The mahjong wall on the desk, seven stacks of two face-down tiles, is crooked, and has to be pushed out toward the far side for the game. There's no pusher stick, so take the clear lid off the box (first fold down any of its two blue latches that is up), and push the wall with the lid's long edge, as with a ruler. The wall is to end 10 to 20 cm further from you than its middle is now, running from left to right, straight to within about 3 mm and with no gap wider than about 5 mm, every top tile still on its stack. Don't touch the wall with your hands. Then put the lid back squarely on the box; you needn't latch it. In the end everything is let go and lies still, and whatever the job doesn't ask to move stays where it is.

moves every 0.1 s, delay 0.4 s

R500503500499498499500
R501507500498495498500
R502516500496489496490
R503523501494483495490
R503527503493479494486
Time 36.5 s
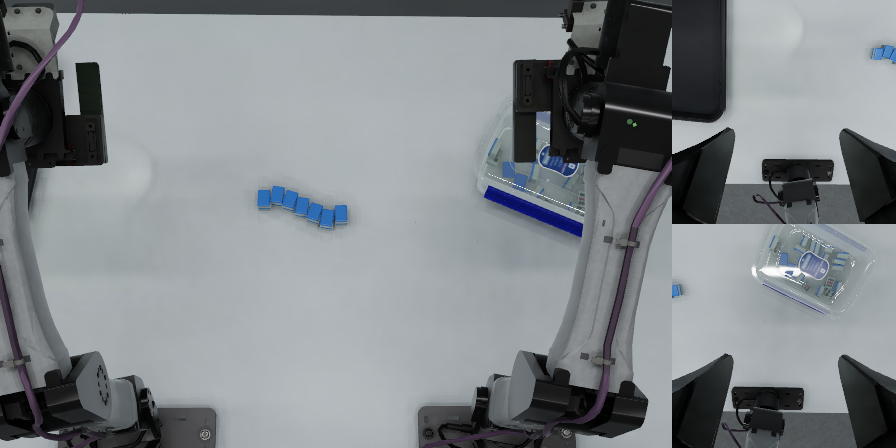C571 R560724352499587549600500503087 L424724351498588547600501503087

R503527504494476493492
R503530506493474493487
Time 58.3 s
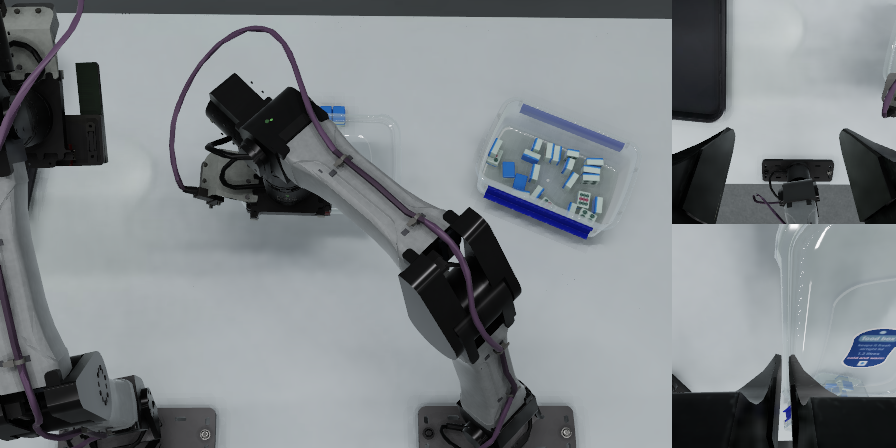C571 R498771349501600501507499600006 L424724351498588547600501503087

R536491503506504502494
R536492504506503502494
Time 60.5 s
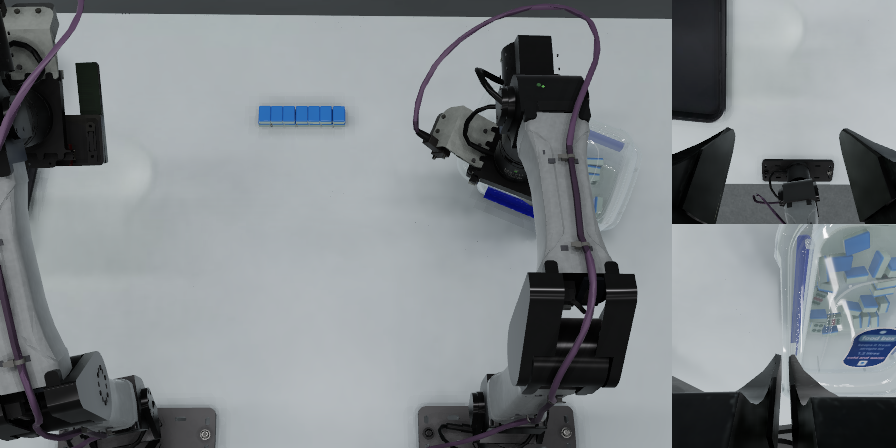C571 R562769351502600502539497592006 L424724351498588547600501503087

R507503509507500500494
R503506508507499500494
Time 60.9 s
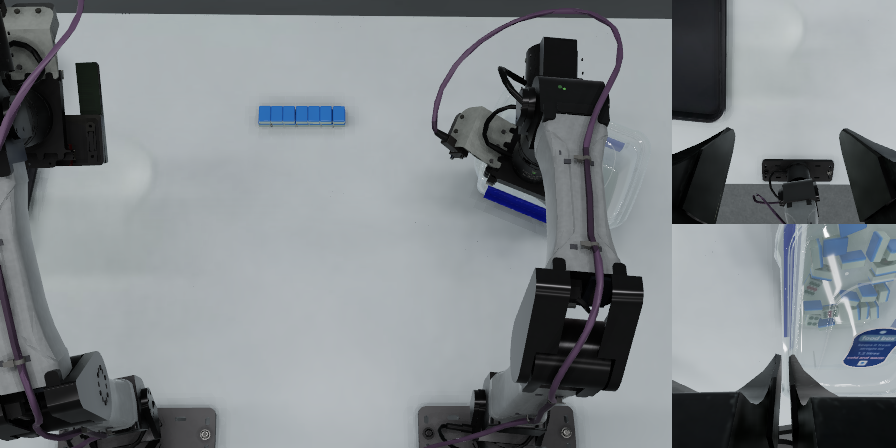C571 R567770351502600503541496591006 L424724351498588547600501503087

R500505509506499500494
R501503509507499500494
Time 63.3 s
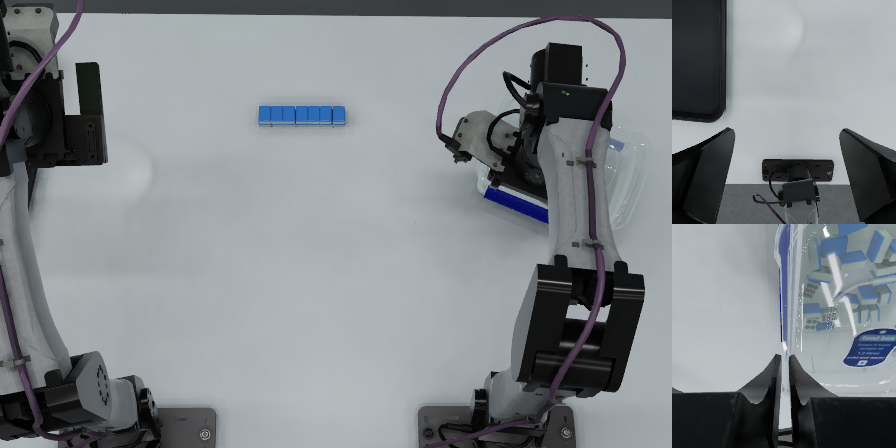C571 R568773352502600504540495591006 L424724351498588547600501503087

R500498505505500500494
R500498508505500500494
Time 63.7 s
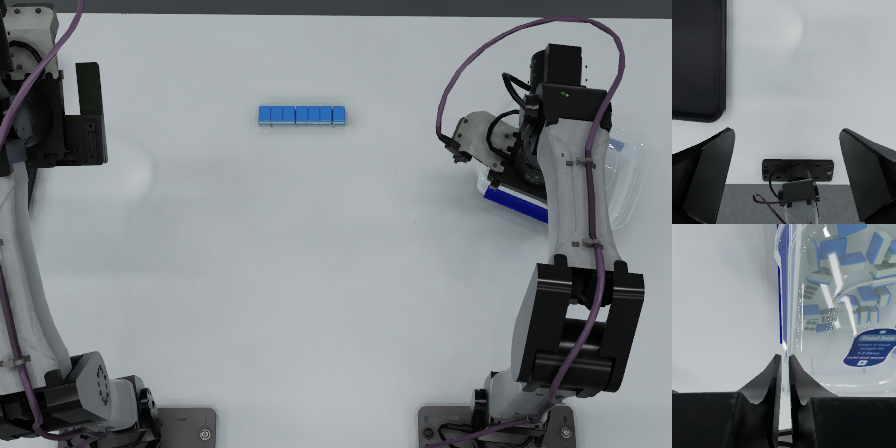C571 R568774352502600505540495591006 L424724351498588547600501503087

R501499512504500500494
R501501513503500500494
R501504513
R501505513502500500494
R501504513502500500494
R501504512502500500494
R501504512502500500494
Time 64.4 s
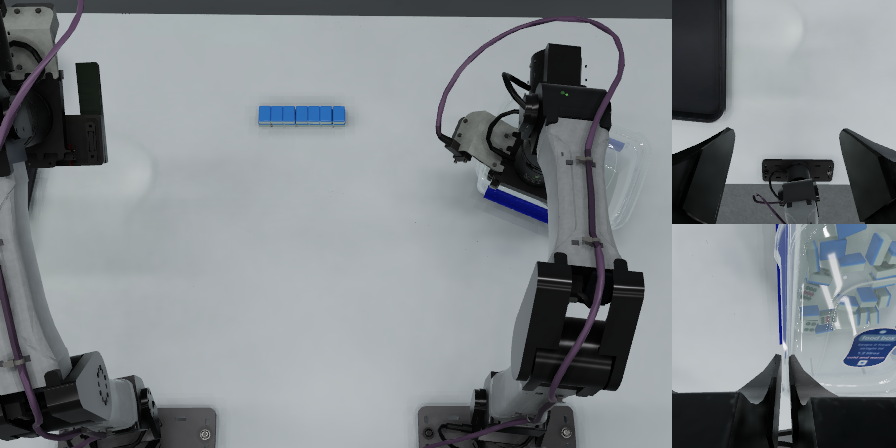C571 R568774352502600504540496591006 L424724351498588547600501503087

R501503512502500500494
R501503511
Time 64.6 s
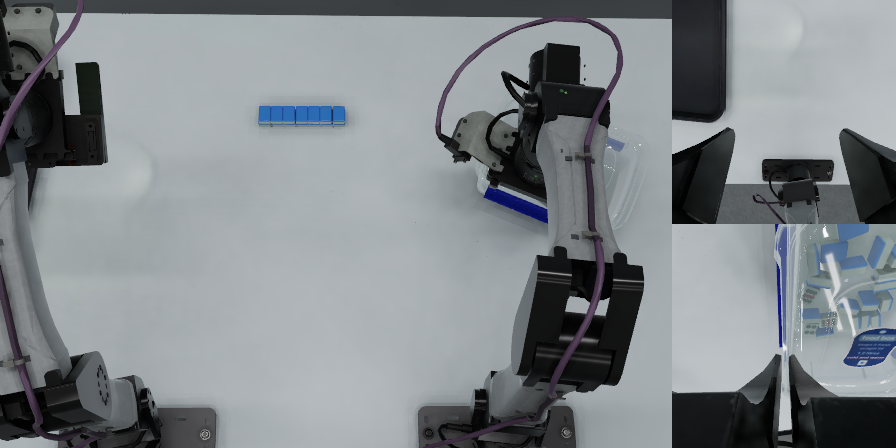C571 R568776353502600503540497591006 L424724351498588547600501503087

R501504511502500500494
R501504511502500500494
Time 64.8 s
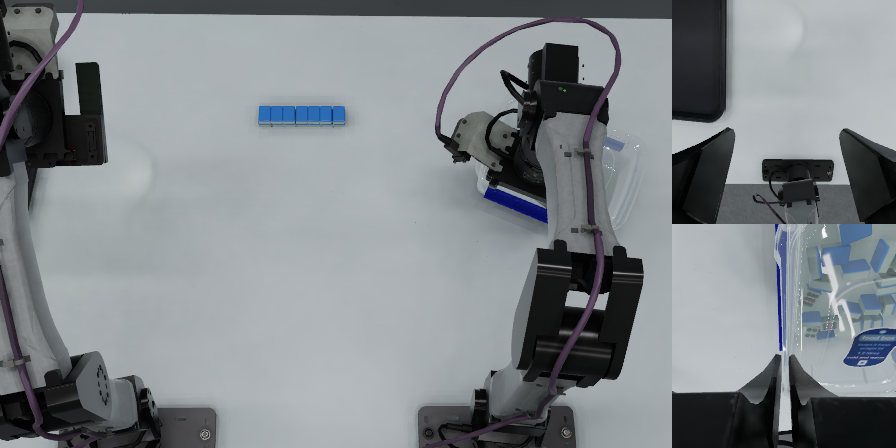C571 R568777352502600501540498592006 L424724351498588547600501503087

R500505511501500500494
R500505509
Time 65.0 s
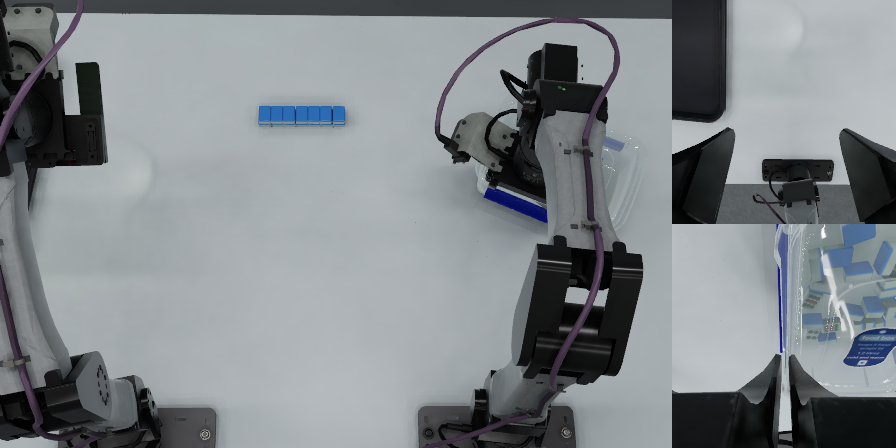C571 R568778352502600499540500592006 L424724351498588547600501503087

R500505508500500501494
R500504507
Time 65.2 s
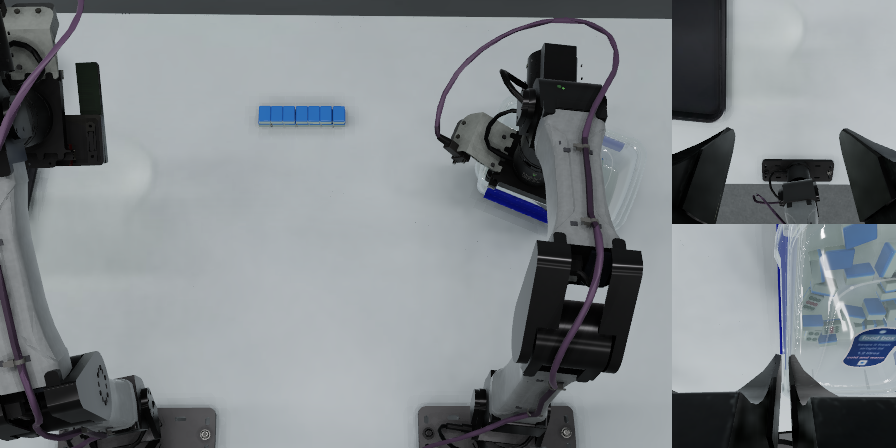C571 R568779353502600499540500592006 L424724351498588547600501503087

R500504507
R500503507
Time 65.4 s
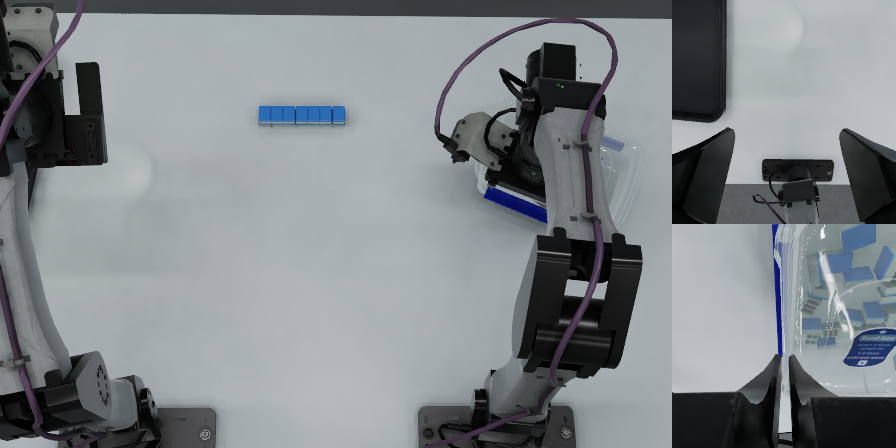C571 R568779353502600499540501592006 L424724351498588547600501503087

R500500500500500500494
hold
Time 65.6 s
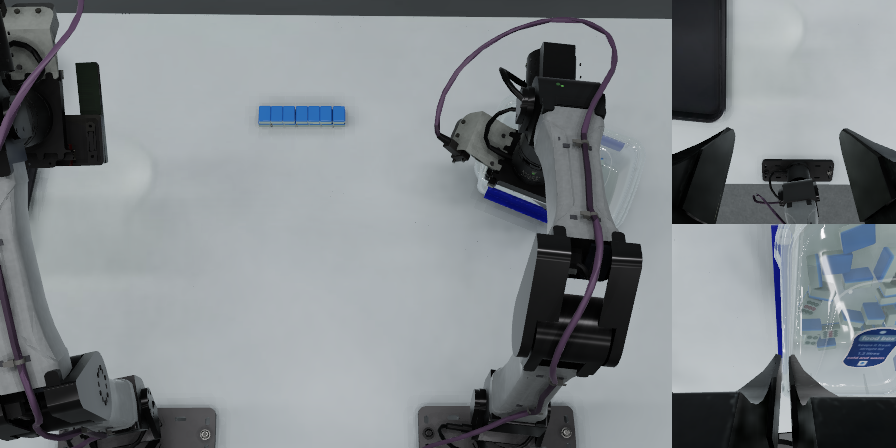C571 R568780353502600498540501592006 L424724351498588547600501503087

hold
hold
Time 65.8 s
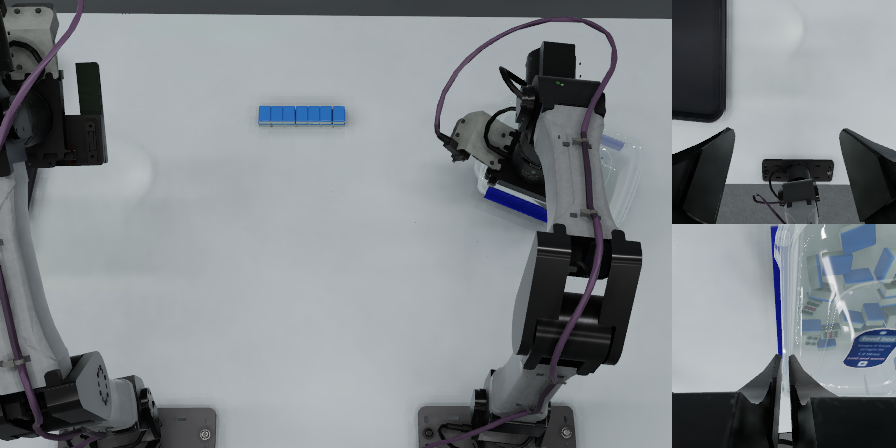C571 R568780354501600498540501592006 L424724351498588547600501503087

R500500500500500500514
R500499500500500500506
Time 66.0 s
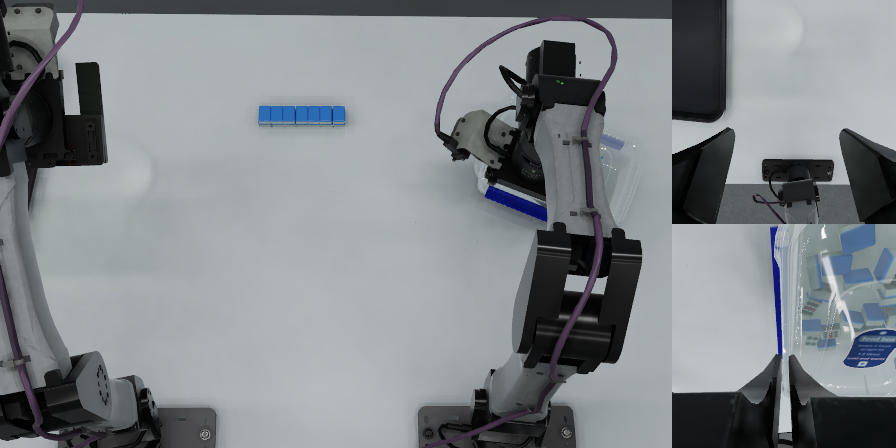C571 R568780354501600498540501592006 L424724351498588547600501503087

R500498500501500500510
R500496500
R500489501505500499512
R500481501508500499509
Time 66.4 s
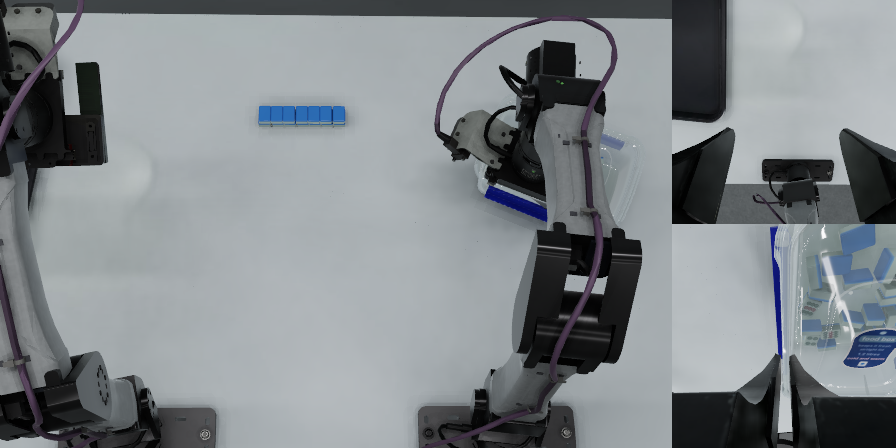C571 R568780354501600498540501592015 L424724351498588547600501503087

R500468501513500498531
R500456500518500498526
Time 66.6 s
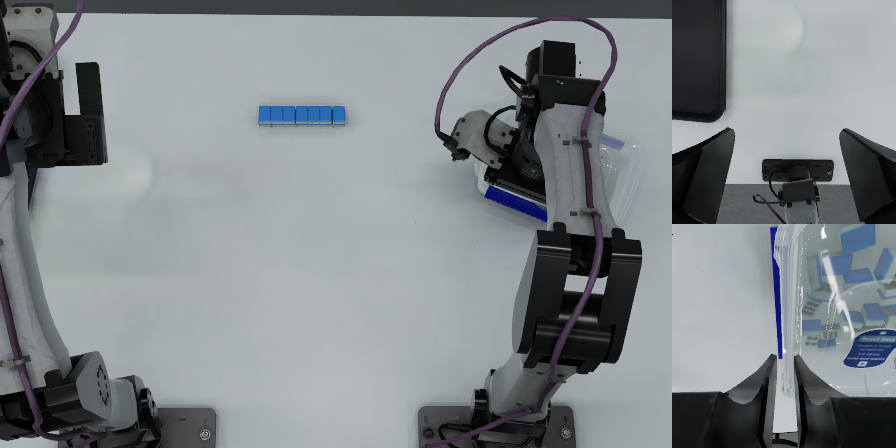C571 R568780354501600498540501592017 L424724351498588547600501503087

R500456499518500498540
R500461498516500498528
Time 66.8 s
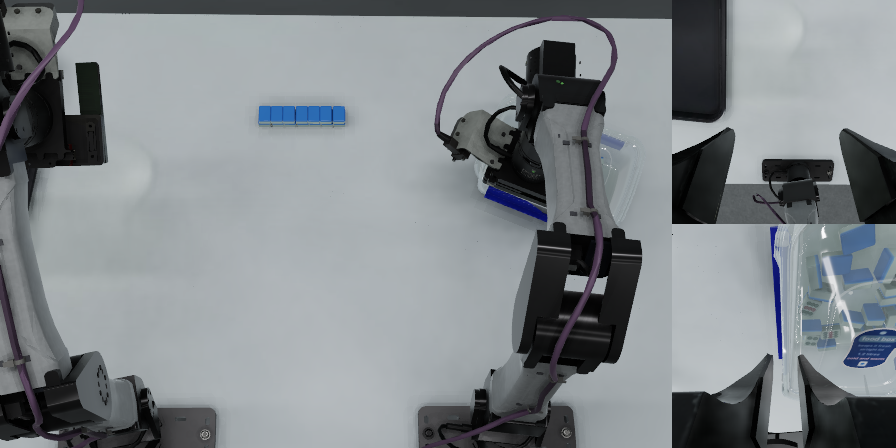C571 R568779354502600499540500592025 L424724351498588547600501503087

R500474498511500499526
R500482498507500499511
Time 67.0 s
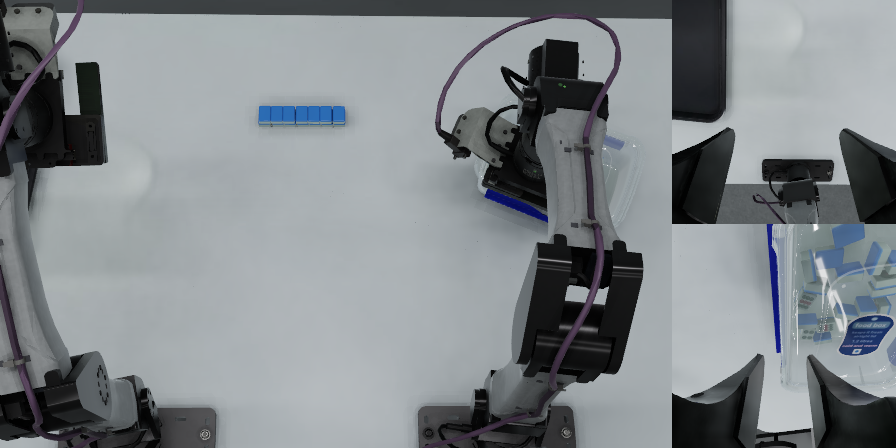C571 R568773354502600507540493591050 L424724351498588547600501503087

R500488498505500499506
R500491499504500499500
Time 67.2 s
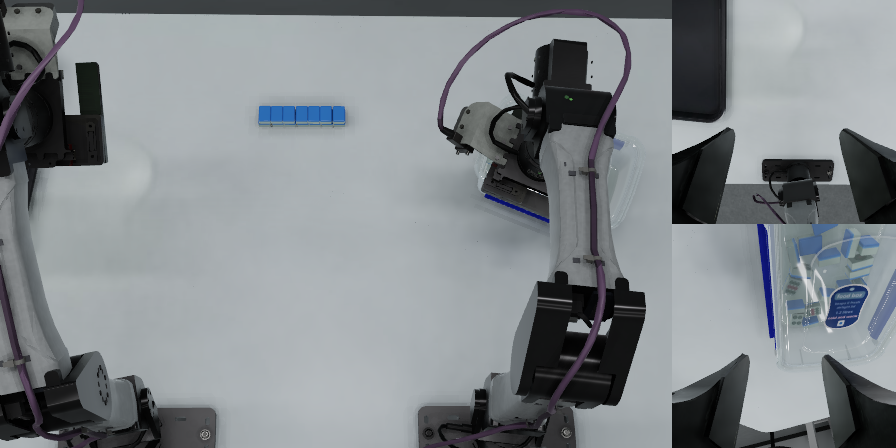C571 R568767354504599517540483590075 L424724351498588547600501503087

R500492499503500500500
R500492499503500500500
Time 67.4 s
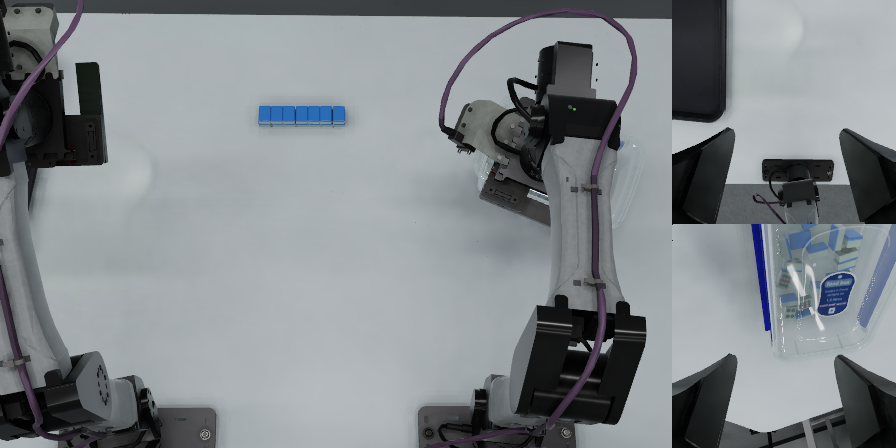C571 R568764354504598520540480589086 L424724351498588547600501503087

R500492499503500500500
R500492499503500500500
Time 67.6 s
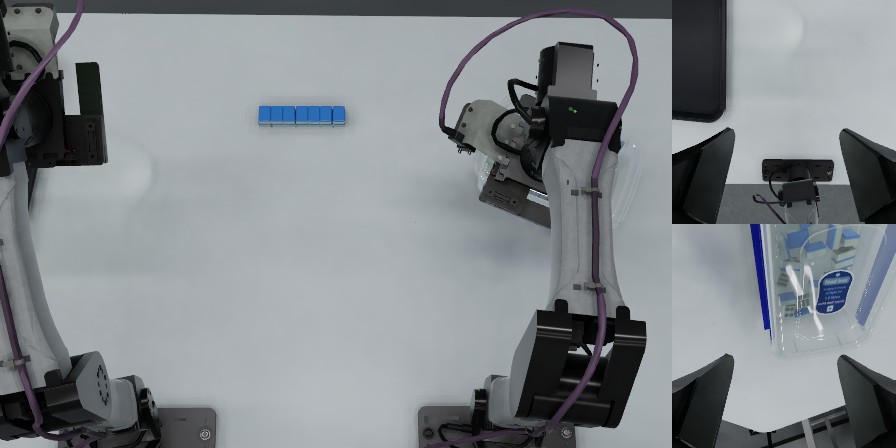C571 R568764354504598520540480589086 L424724351498588547600501503087

R500492499503500500500
R500492499503500500500
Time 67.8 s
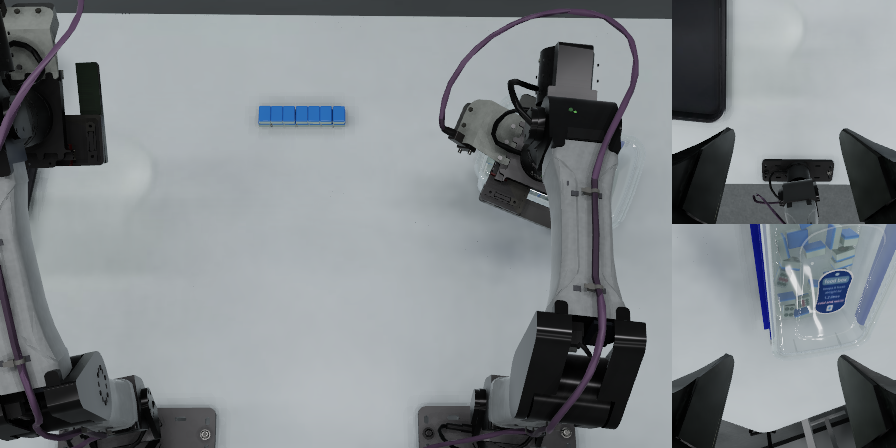C571 R568764354504598521540480589086 L424724351498588547600501503087

R500493499
R499495499
R499498499
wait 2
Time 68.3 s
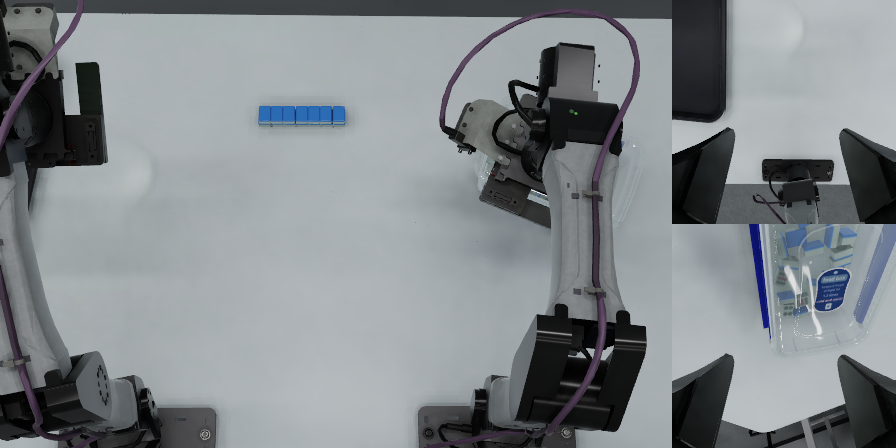C571 R568763354504597522540478589086 L424724351498588547600501503087

hold
hold
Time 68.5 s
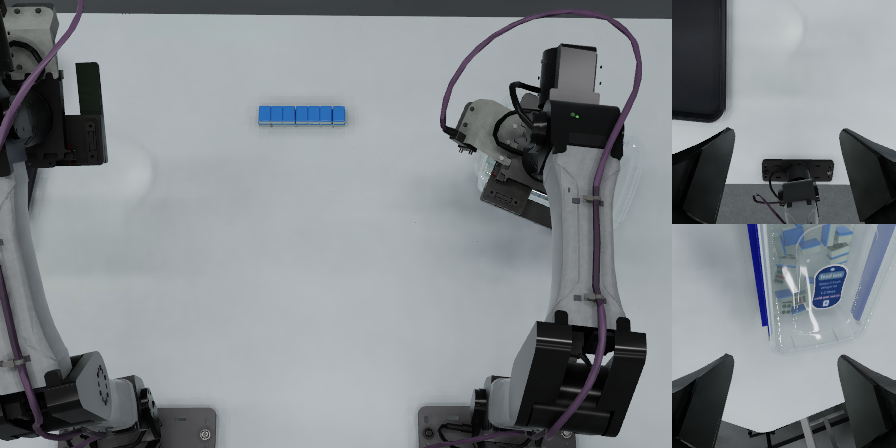C571 R568762354504597523540477589086 L424724351498588547600501503087

hold
hold
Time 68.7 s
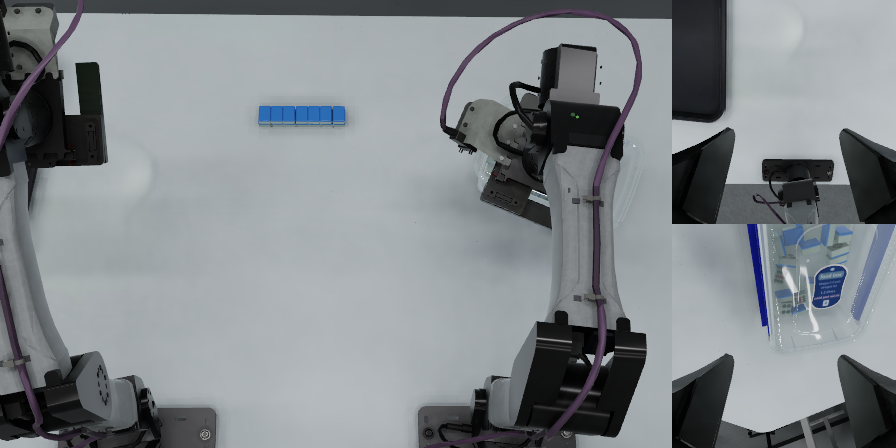C571 R568762354504597523540477589086 L424724351498588547600501503087

hold
hold
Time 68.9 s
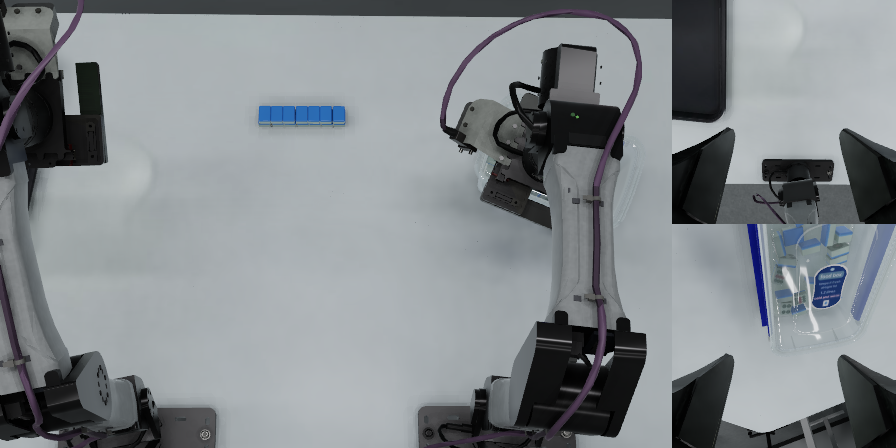C571 R568762354504597523540477589086 L424724351498588547600501503087

hold
hold
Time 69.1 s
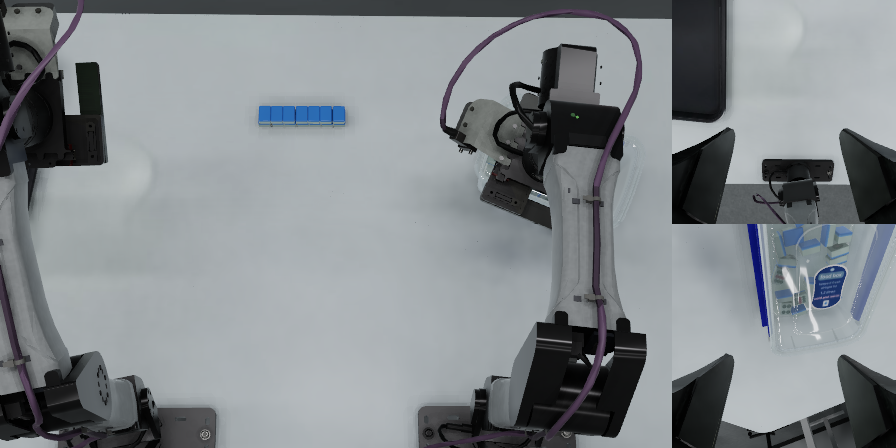C571 R568762354504597523540477589086 L424724351498588547600501503087

hold
hold
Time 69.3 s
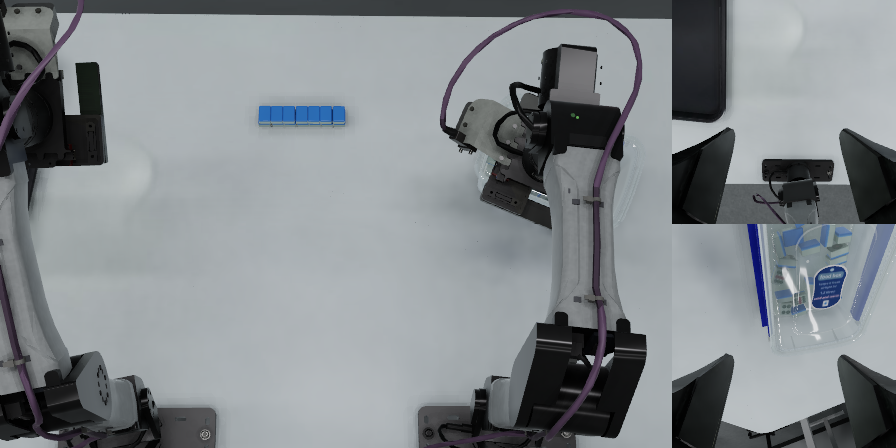C571 R568762354504597523540477589086 L424724351498588547600501503087

done
